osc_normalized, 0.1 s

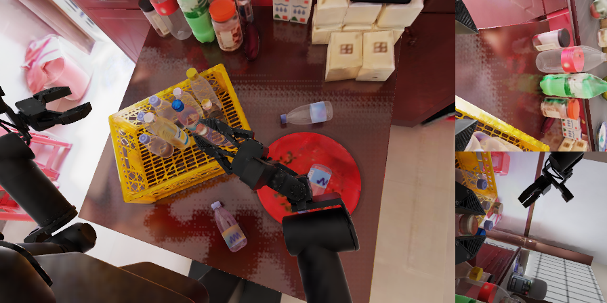R 325 27 275, 33 94 -2, 91 -32 25, 28. L 375 452 235, 76 -28 -58, -35 -94 -1, 103. Camera 195 -181 731, 19 27 -94, 25 -94 -22

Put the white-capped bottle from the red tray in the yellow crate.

[0.061, -0.043, -0.096, 0.050, 0.100, -0.090, 1.00, 0.000, 0.000, 0.000, 0.000, 0.000, 0.000, -1.00]
